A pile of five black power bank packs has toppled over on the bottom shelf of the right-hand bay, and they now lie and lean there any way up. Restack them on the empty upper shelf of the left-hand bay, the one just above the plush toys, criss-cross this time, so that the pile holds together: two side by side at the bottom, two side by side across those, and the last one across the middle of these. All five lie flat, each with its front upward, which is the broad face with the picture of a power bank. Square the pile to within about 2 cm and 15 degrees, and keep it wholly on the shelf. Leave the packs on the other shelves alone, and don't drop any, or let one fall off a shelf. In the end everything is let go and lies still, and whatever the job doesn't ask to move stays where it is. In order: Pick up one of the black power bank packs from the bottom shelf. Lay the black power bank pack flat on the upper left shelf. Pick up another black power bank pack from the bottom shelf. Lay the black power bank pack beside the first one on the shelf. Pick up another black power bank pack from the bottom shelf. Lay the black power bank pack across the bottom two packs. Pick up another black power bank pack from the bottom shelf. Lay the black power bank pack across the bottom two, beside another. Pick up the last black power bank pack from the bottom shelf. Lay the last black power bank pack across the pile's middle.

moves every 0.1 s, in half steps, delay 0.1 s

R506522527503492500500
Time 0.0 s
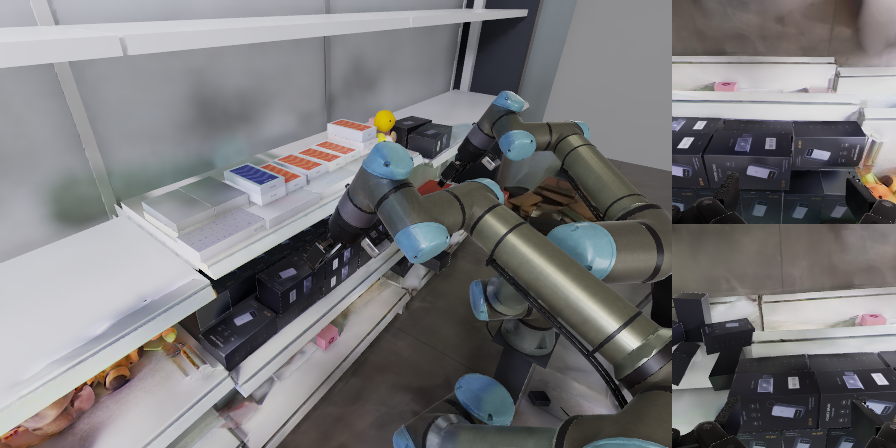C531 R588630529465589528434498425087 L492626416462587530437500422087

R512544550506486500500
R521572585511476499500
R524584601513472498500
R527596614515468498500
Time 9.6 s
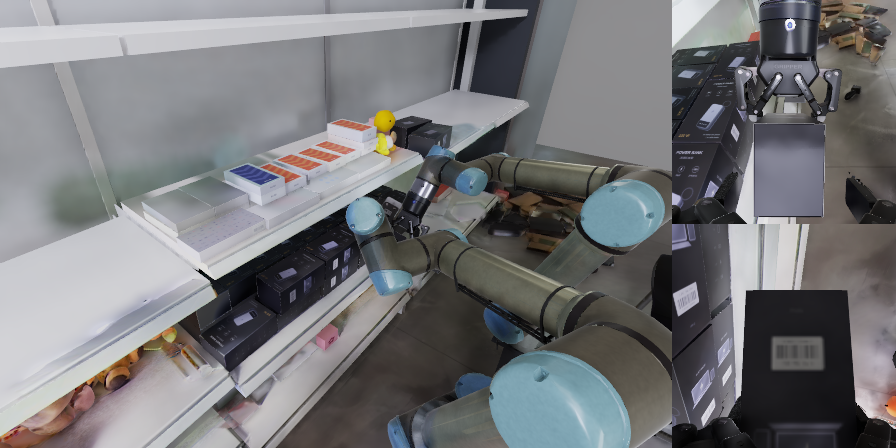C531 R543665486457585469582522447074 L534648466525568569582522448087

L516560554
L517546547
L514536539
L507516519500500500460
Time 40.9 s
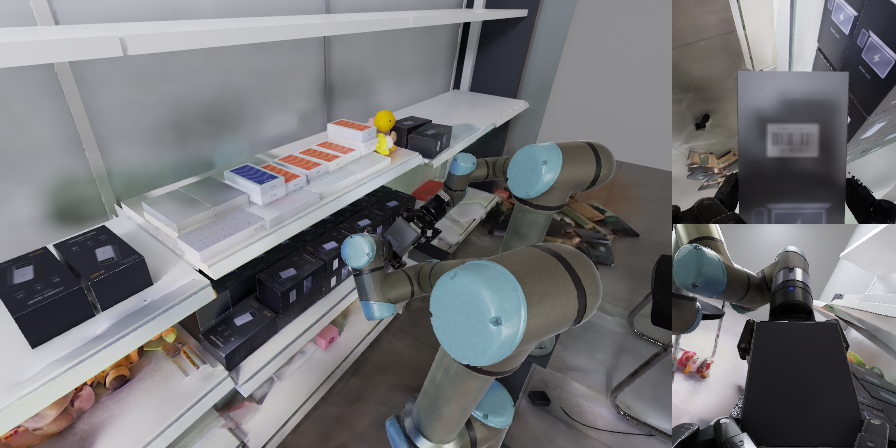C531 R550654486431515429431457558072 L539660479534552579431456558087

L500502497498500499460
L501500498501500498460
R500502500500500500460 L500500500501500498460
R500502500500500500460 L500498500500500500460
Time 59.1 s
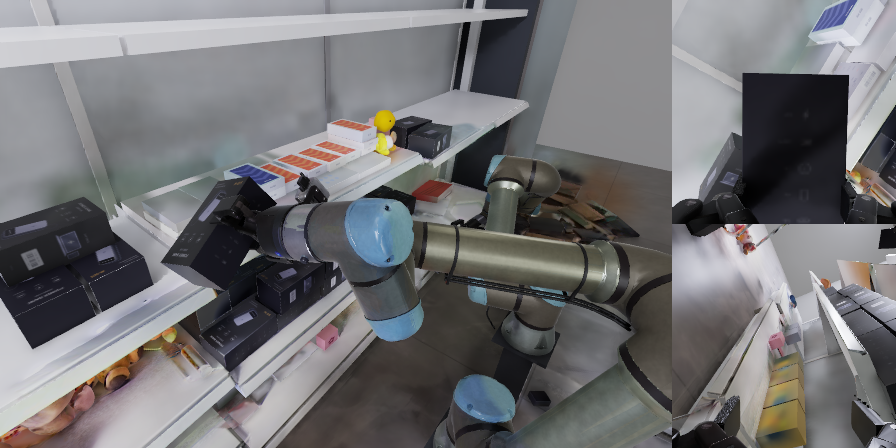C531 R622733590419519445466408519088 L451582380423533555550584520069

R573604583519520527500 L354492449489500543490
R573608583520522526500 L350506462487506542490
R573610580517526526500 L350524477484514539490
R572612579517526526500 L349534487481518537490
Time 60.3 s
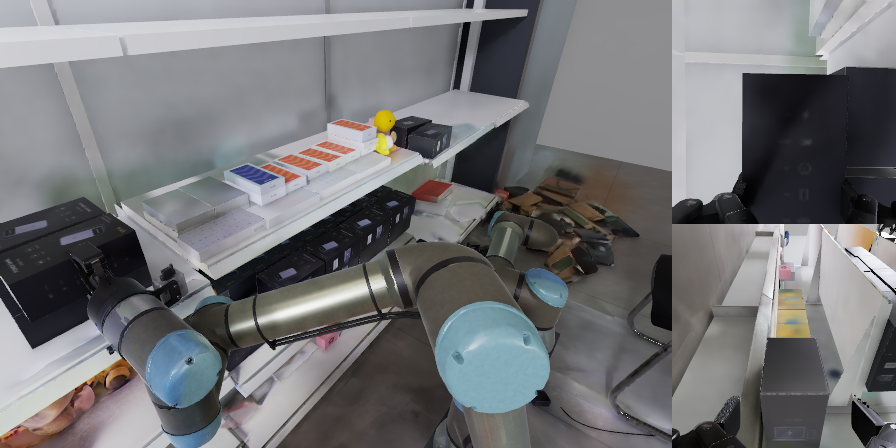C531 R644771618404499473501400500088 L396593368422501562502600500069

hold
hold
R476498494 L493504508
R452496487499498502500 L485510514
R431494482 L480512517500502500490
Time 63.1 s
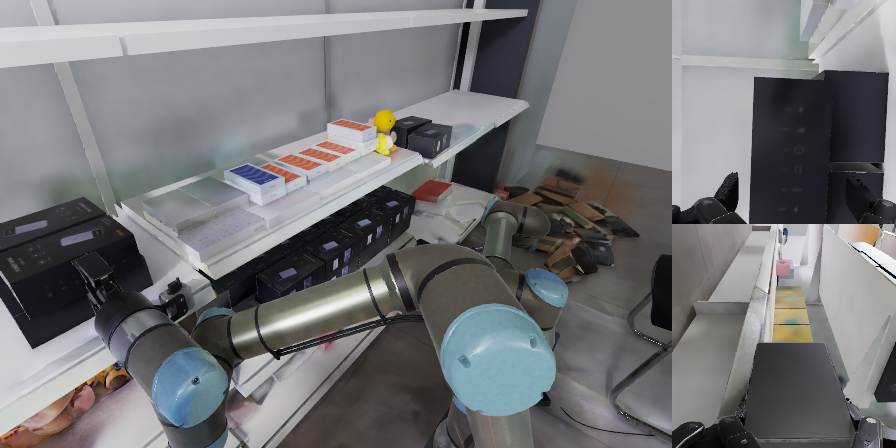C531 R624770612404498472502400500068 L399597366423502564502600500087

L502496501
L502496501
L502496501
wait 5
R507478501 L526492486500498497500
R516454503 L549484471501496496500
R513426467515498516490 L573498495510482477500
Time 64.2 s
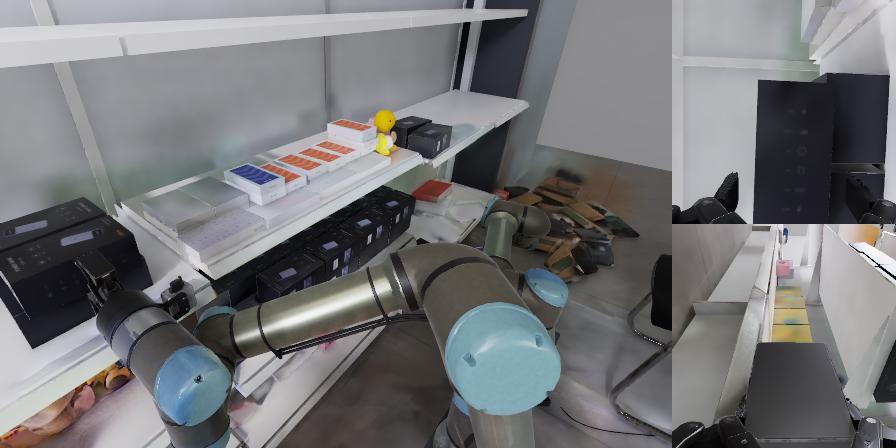C531 R625767613404498472502400500068 L403595364422503563503600500087

R504416432530498532490 L576518529519470461500
R493410398544496547490 L580530557525462447500
R493412393547496547490 L577530557524462449500
R491414389548496548490 L576532562525462447500
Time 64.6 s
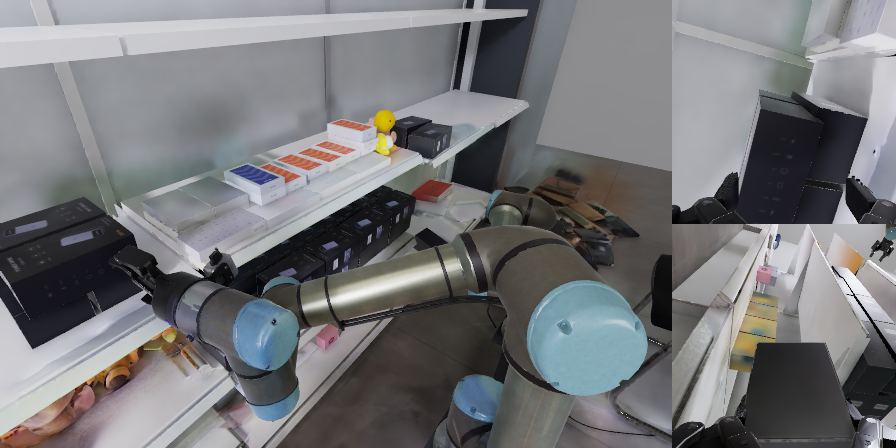C531 R625753600406485469522405480068 L415598370414516549526596514087

R491414389548496548490 L576534562524462449500
R483412386548494548490 L576534562525462447500
R475412383551492545490 L578534563524462449500
R463412382553488536490 L579534564525460450500
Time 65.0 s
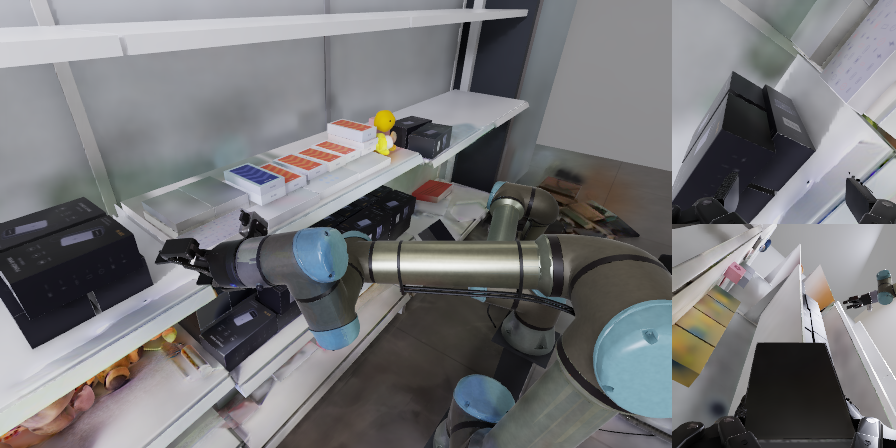C531 R623737579415469458550426454068 L430604381414539532550578537087

R454414383556486530490 L581534563525460450500
R433418388555482516490 L583534563525460450500
R421424396554480505490 L585530564525460450500
R404432403551482494490 L586530565524460452500
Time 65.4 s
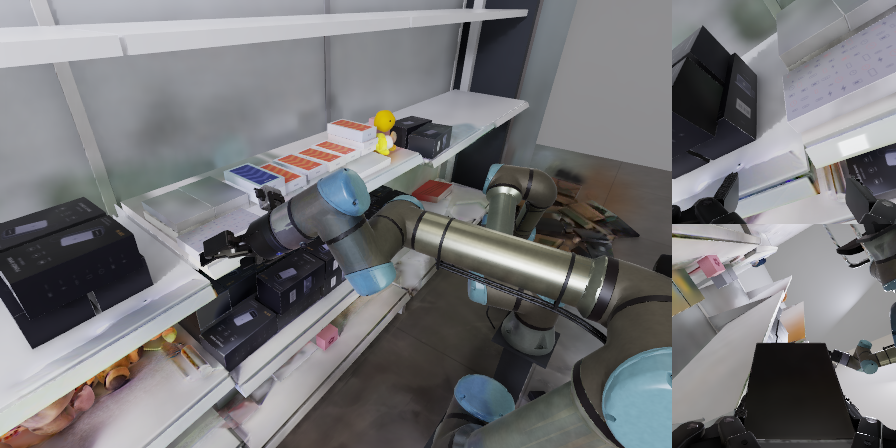C531 R611719555426476437566458438068 L447611395426565518559549565087

R400434407548484491490 L588528564524458452500
R399436406541488496490 L589528562524458452500
R403434404537490500490 L591528564525458450500
R404434400532494506490 L591530566525458450500
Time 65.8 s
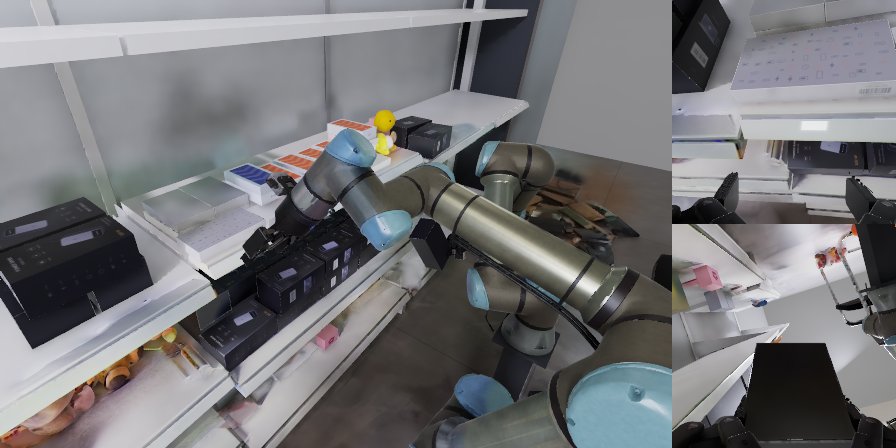C531 R595709540431496428570472434068 L462615405443581512551523583087

R406432401532496506490 L592530568524458449500
R407432400530496511490 L594530566522458450500
R407432400529496512490 L592530565522458450500
R408432398528496514490 L592530565524456452500
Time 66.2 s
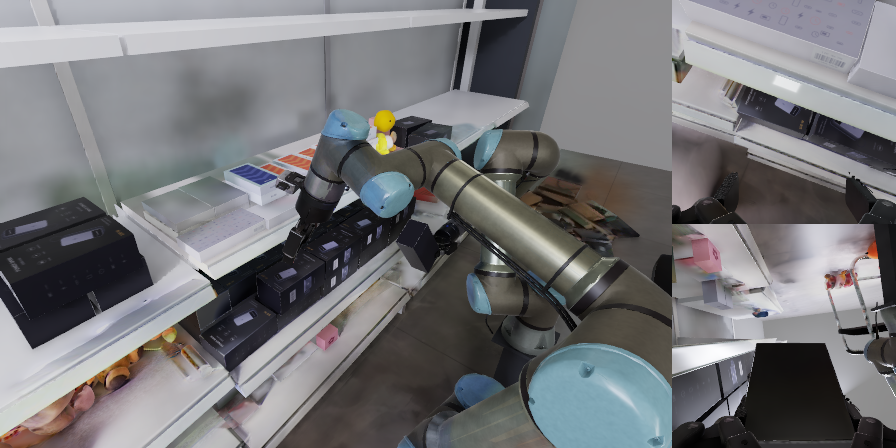C531 R576695519433508426574492433068 L481621419471595515526493596087

R408432398526496512490 L589528565524456452500
R411434398525496514490 L589528565522456450500
R413434399524498515490 L589528565521458452500
R426442414521498513490 L589528565521456452500
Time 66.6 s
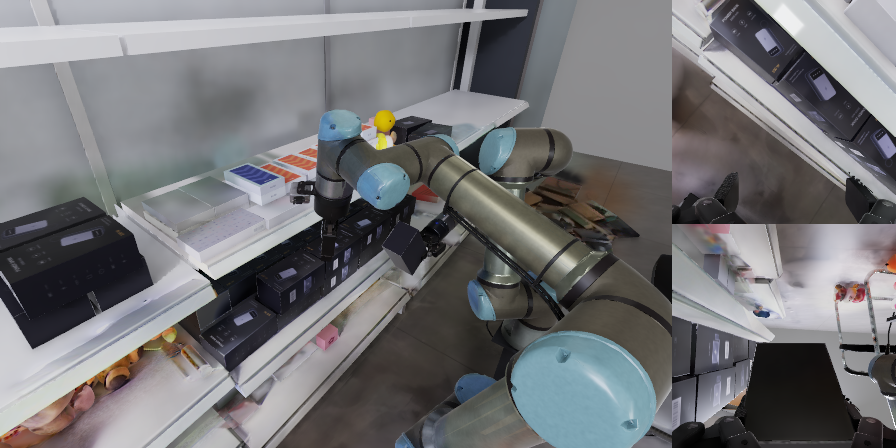C531 R559682501434515426575510435068 L498626430496597525493475597087

R437450426518498510490 L588528564521456452500
R457468449512498508490 L585526564522456450500
R468476461508500507490 L586526562522456450500
R485490484 L585526564521456452500
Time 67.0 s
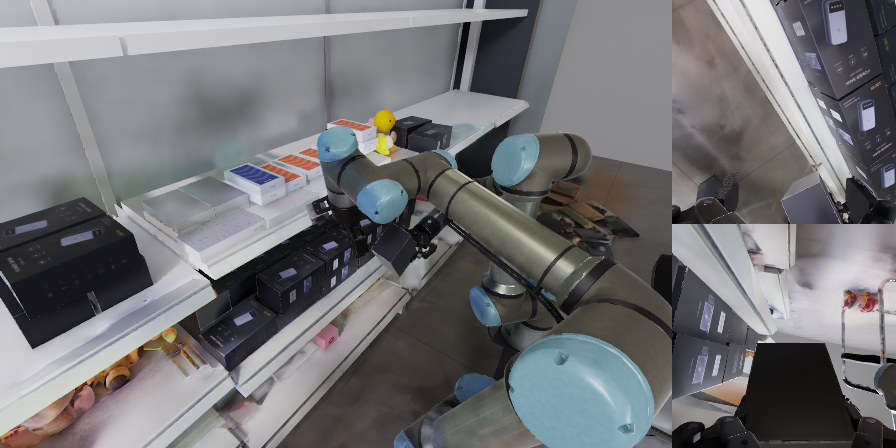C531 R550675490434518427575521437068 L514631442517590540458470585087

R494496492 L585526564521456452500
L579528561518460455500
L575528558519464458500
L551536548511478475500
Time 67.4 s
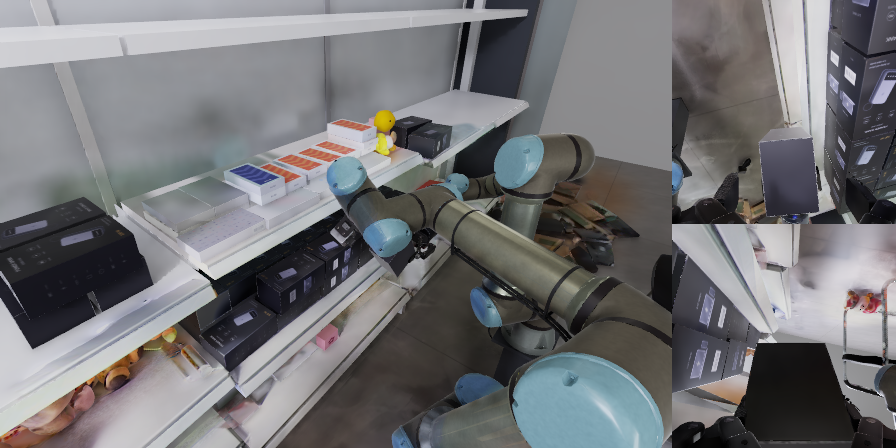C531 R549674489433518428575522437068 L529635454528577557429477567087

L532542542505490488500
L511530523
L504516511
hold
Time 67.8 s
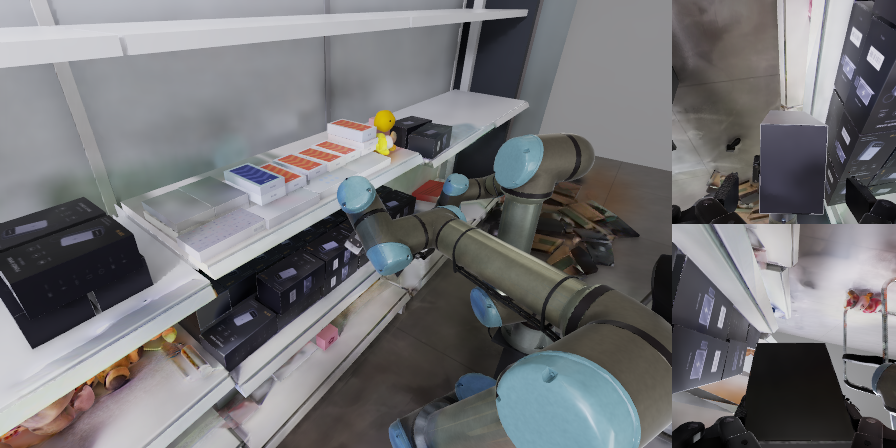C531 R549674489433518428575521437068 L533640459530574560425479563087

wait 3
L510522525497502503500
L523542550495504503500
L531560562495504503500
L528562556
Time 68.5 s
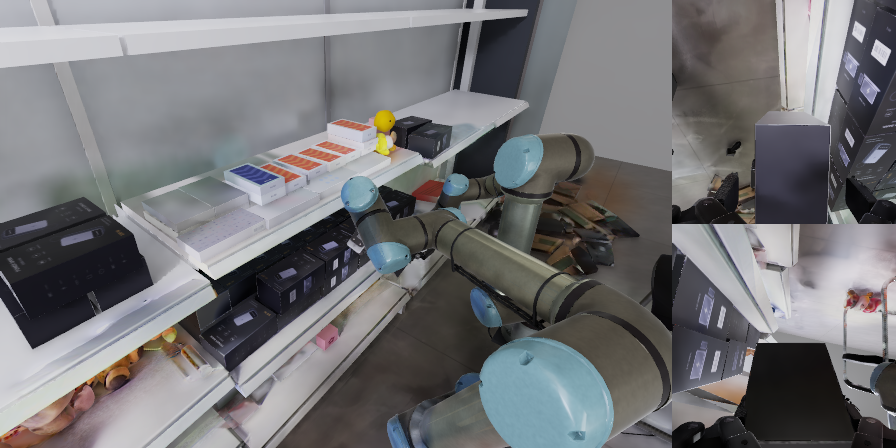C531 R549674489433518428575521437068 L536646466530576558427479565087

L521554543
L518542531
L509520514500500500460
L503506505500500500460
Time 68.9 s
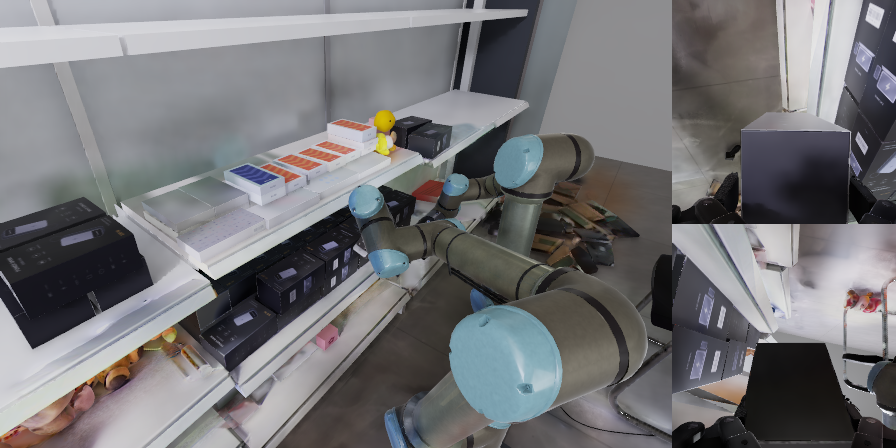C531 R549674489433518428575521437068 L540654472529576558427479565087

L500498500500500500460
L500500500500500500460
R498500499500500500460 L500500500500500500460
R498500499500500500460 L500500500500500500460
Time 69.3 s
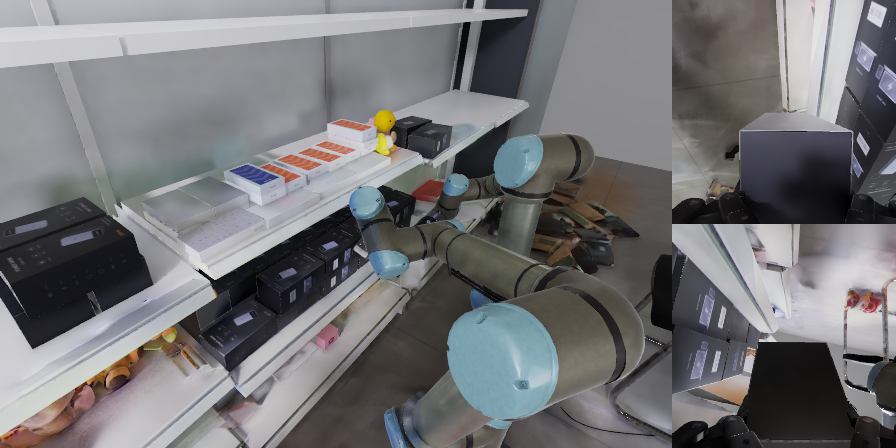C531 R549674489433518428574521437065 L539654472529576558427479565067

R498500499500500500460 L500500500500500500460
hold
R500500500500500500523
R500500500500500500523
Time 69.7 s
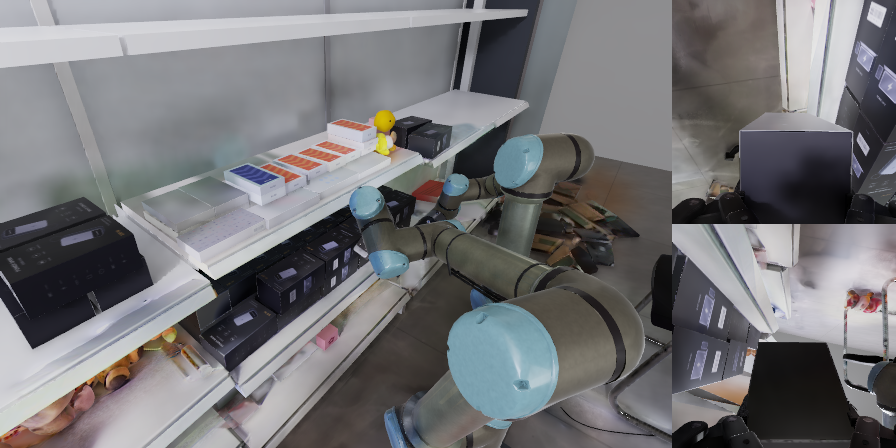C531 R549674489433518428574521437065 L539654472529576558427479565067

R500500500500500500523
R500500500500498500519
R500500500500498500506
hold
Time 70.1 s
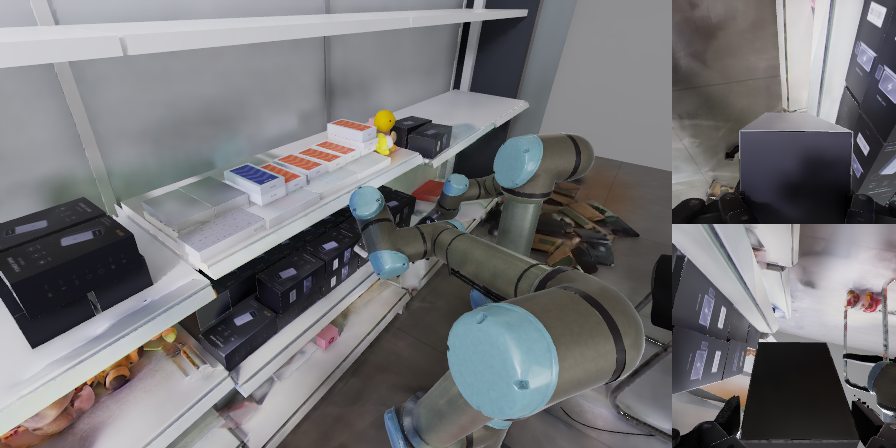C531 R549674489434518427575521437088 L539654472529576558427479565067

hold
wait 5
R523492525 L492474482
R546486551 L482450463
R573480580 L469412433502490504490
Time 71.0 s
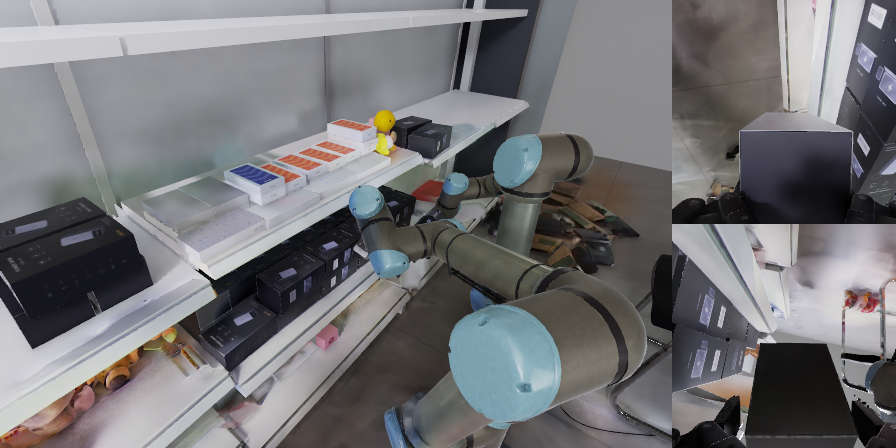C531 R553673493434518427575521437088 L538651469529576557427479565067

R582480588 L463398417503482505490
R573482580 L459384408503476505490
R557486563 L459384408503476505490
R529492531 L457384409503476508490
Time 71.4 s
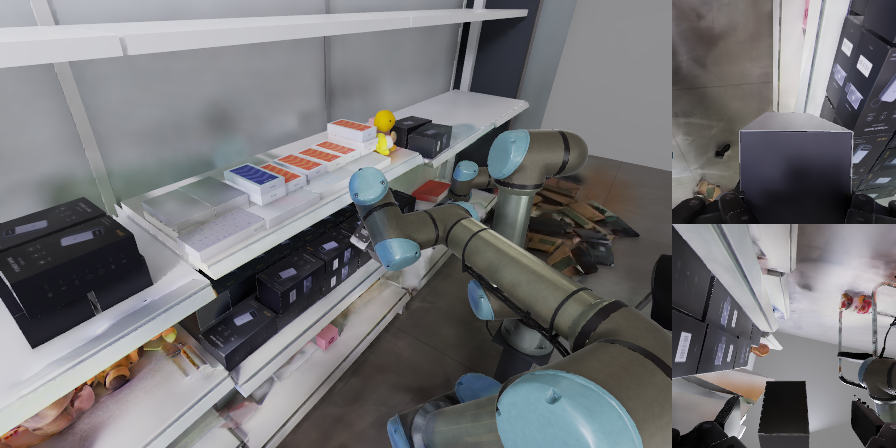C531 R565670506434518427575521437088 L532634456521576561421477557067

R511496512 L454384409504478511490
R498500499 L446386413502482513490
L441386413502484515490
L435386416501488520490
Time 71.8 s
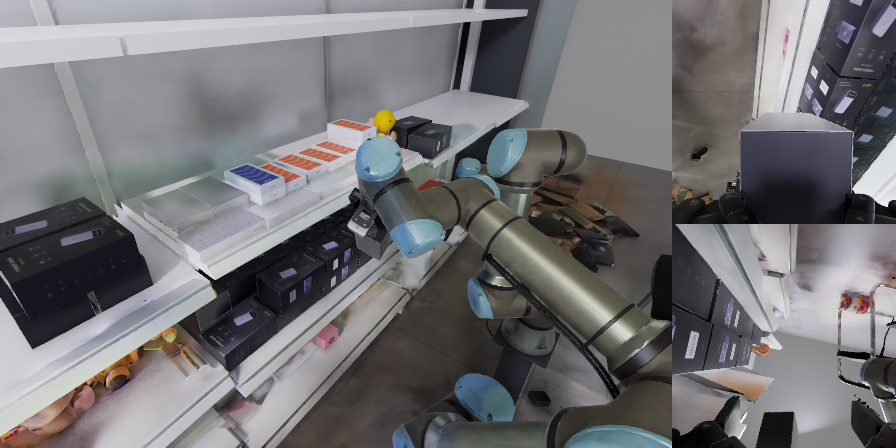C531 R567669509434518427575521437088 L522610437506576564416469544067

L434386418501490523490
L427388423500494527490
L423392424500494527490
L419392429499496531490
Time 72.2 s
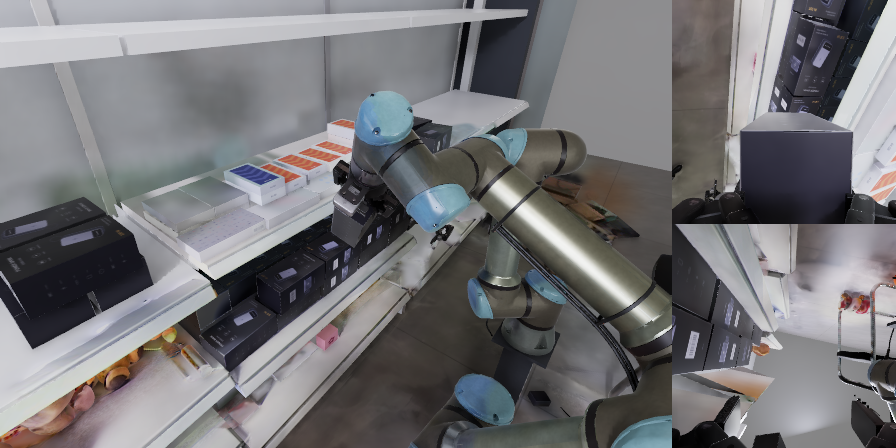C531 R567669509434518427575521437088 L511592424492576565419457540067

L416392429499496531490
L408398432498498533490
L401406431499498531490
L388418436499496531490
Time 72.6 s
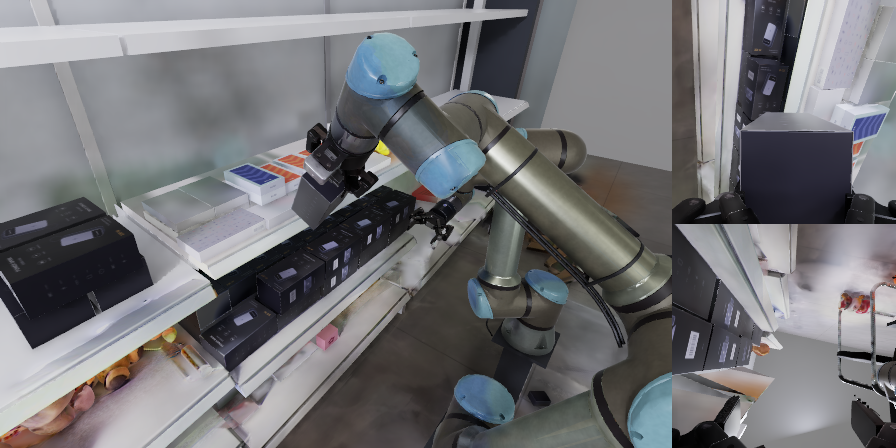C531 R567669509434518427575521437088 L492570410474572564430440539067

L381426438501494530490
L370438445502494528490
L366448446502494528490
L359462451503494527490
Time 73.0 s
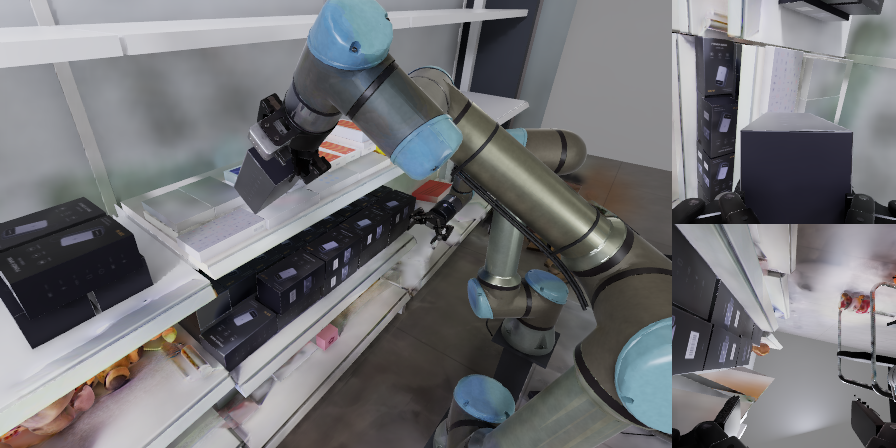C531 R567669509434518427575521437088 L469558399459565563441428536067

L357468454503494527490
L353480459504494525490
L350486462504492522490
L350496464506492521490
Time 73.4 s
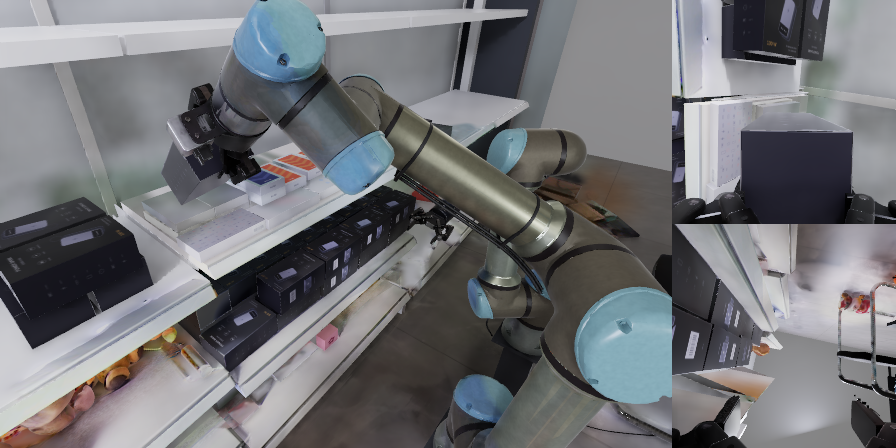C531 R567669509434518427575521437088 L445554392448557563451419532067

L350500467504492520490
L349506469504492520490
L349506469505492518490
L349506469507492519490
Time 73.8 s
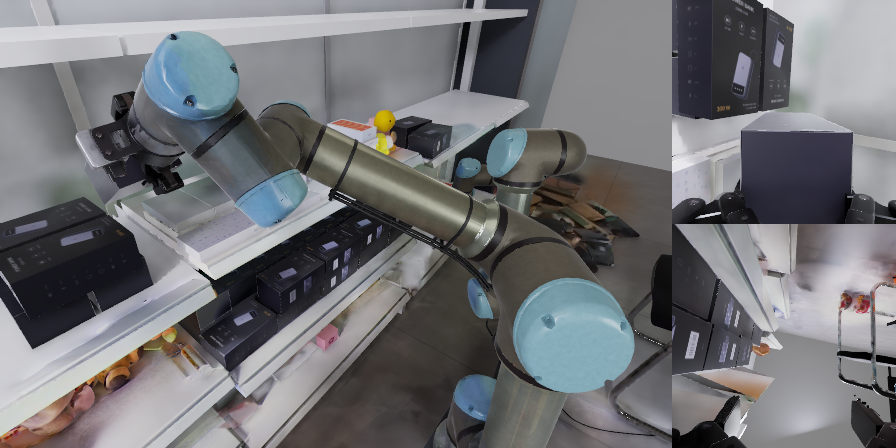C531 R567669509434518427575521437088 L417554387438548562460413527067

L351506470507492519490
L361508471505492518490
L372510473504492517490
L418524481504496511490
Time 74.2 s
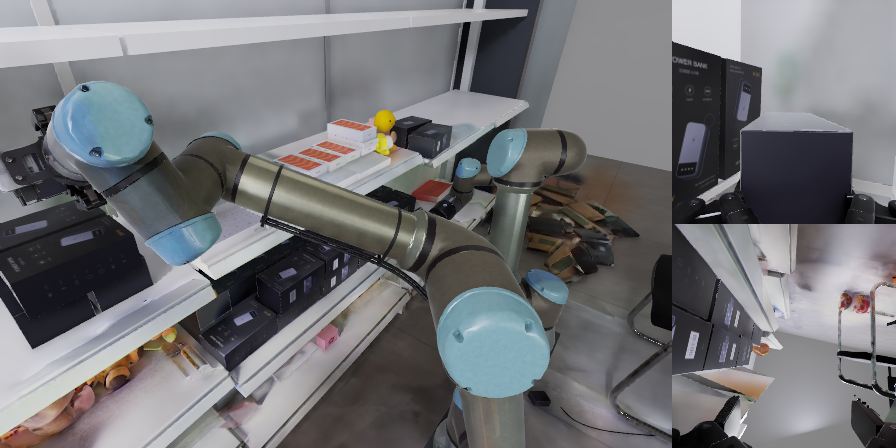C531 R567669509434518427575521437088 L391556381430538560469407522067

L454538489500498506490
L488530495
L493512499
L498502499
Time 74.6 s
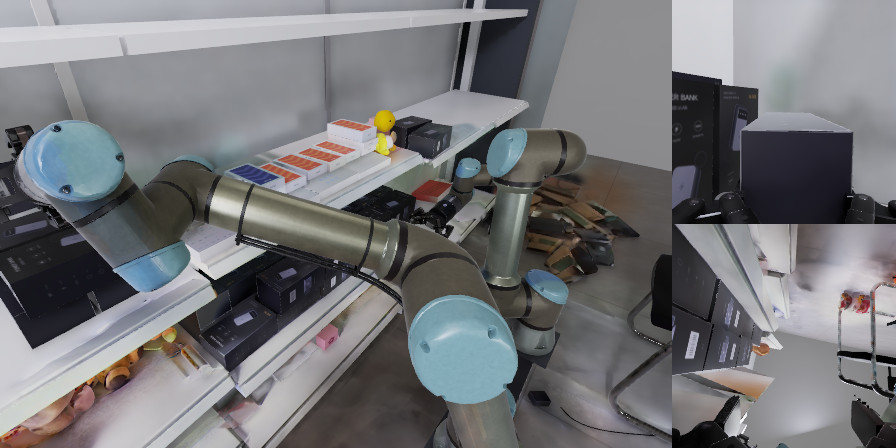C531 R567669509434518427575521437088 L382560379427535559473406521067

hold
hold
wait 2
L497508500
L495516503
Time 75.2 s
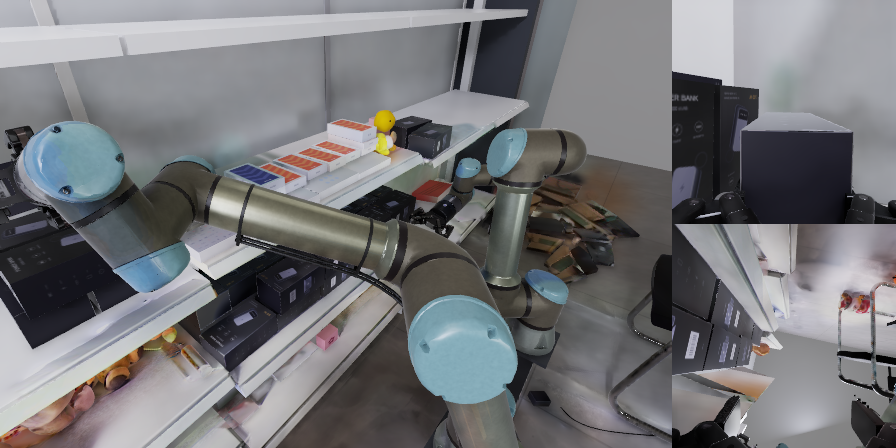C531 R567669509434518427575521437088 L382561379427535559473406521067

L493522505
L493522508
L495522506502500501490
L493522508
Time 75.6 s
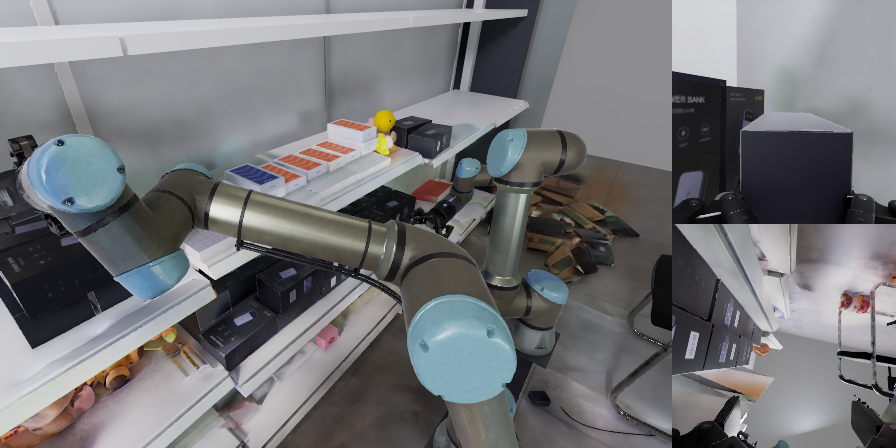C531 R567669509434518427575521437088 L381564380427535559473406521067

L496514505502500501521
L500504503500500500521
L502502501500500500521
L502500501500500500517
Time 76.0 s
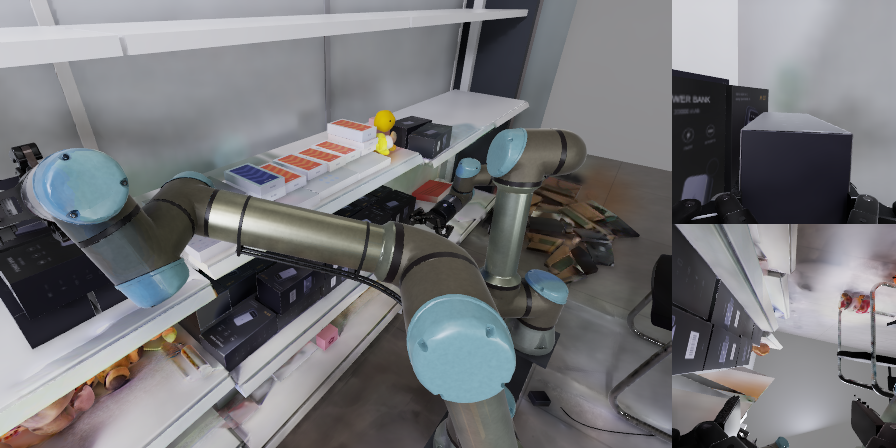C531 R567669509434518427575521437088 L380567381427534559473406521077

hold
hold
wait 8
L505512494497500497500
L511522491497500495500
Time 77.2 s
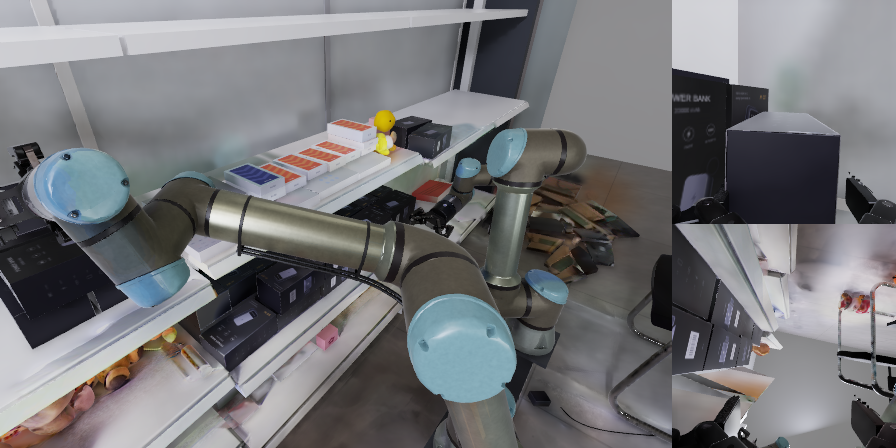C531 R567669509434518427575521437088 L380567381427534559473406521087

L513532488495500493500
L513534488495500493500
L515534486494500495500
L515534486495500493500
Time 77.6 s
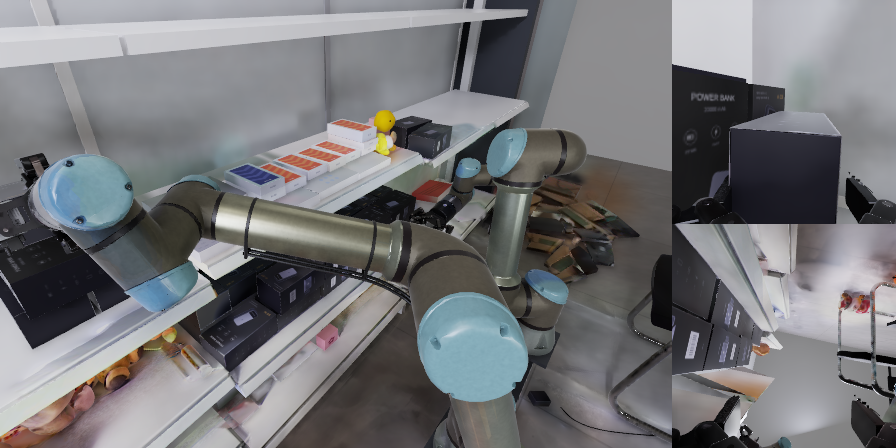C531 R567669509434518427575521437088 L383573379429539558469408524087

L520522480
L525510477
L531502474
L531502474
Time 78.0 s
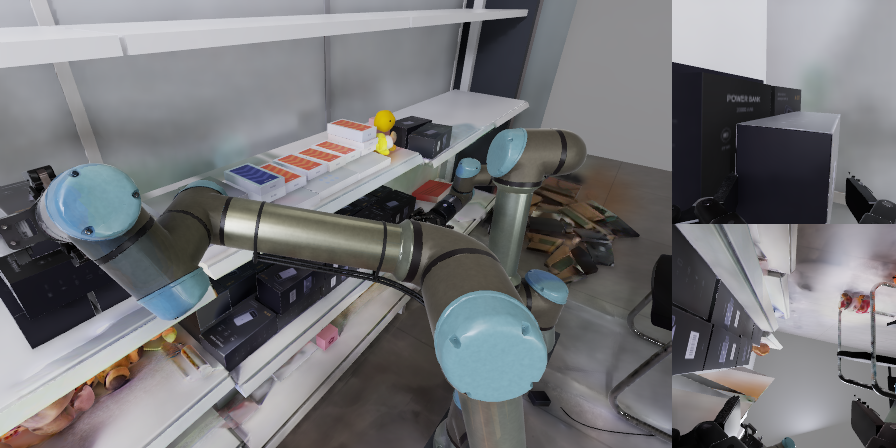C531 R567669509434518427575521437088 L387575376430541558467409525087

L519502482
L507502492
hold
hold
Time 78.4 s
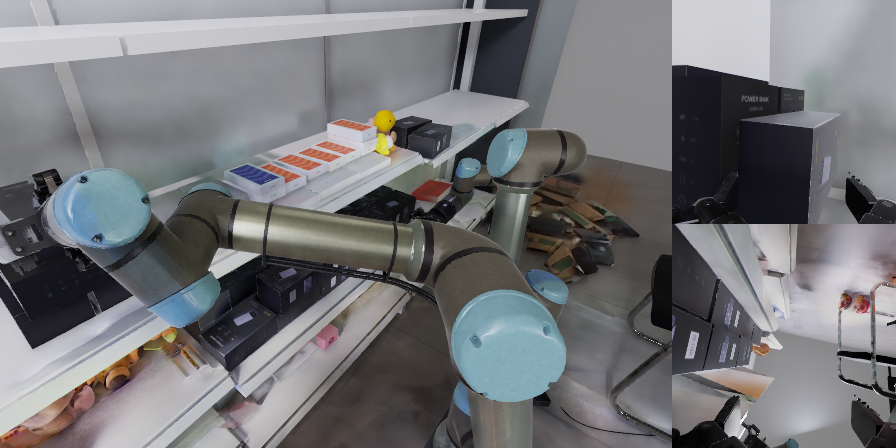C531 R567669509434518427575521437088 L390575373429541558467409525087

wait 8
L520494486
L539488473
L571474453
L586468445
L587468443
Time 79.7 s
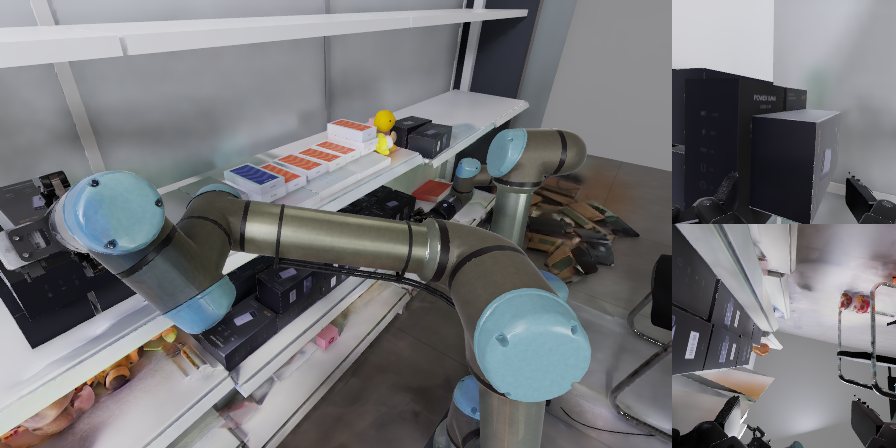C531 R567669509434518427575521437088 L398573368430541558467409525087

L578472451
L559478464
L548482470
L524490484
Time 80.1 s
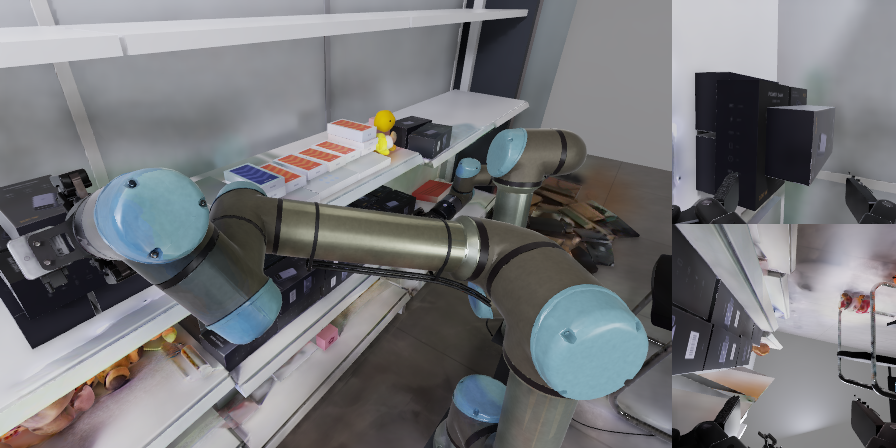C531 R567669509434518427575521437088 L412569359430541558467409525087

L512494492
L503496500
L503496500
hold
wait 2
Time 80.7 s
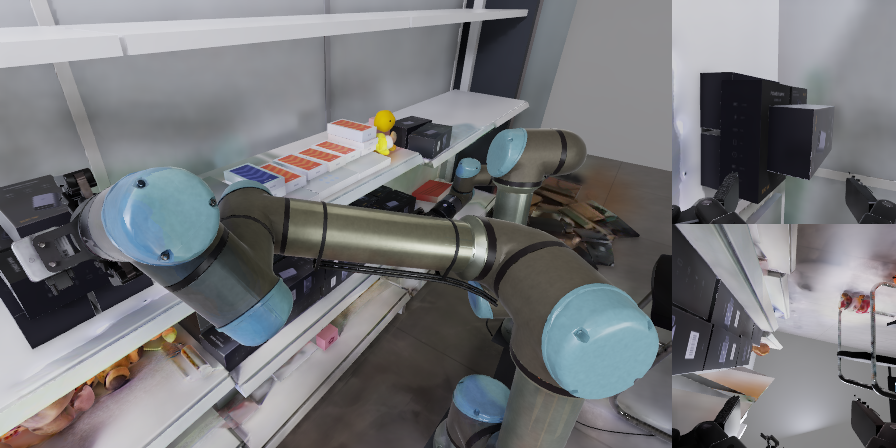C531 R567669509434518427575521437088 L413568358430541558467409525087

hold
hold
hold
hold
